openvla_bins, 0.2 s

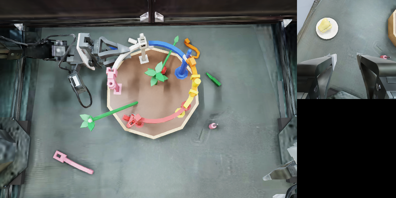R 256 181 470, -46 38 80, -39 -90 20, 34. L -59 -122 611, 100 8 -4, -2 -22 -98, 23. Camera 718, -1 -22 -98

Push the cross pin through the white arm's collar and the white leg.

128 128 128 128 128 128 140 114 126 127 128 128 128 96
